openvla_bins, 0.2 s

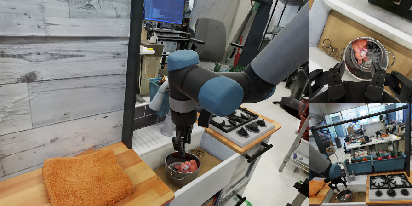R 96 136 617, 10 83 54, -42 53 -74, 50. Camera 509, 14 -89 -43

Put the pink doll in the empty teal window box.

128 128 128 128 128 128 151
